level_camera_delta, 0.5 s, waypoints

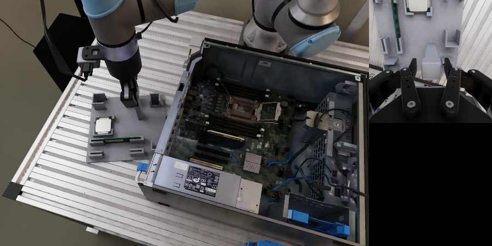R -131 591 382, 0 100 0, -6 0 100, 49. Camera 715, 0 89 45, 100 0 0

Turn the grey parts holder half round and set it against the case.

R500503500500500500451
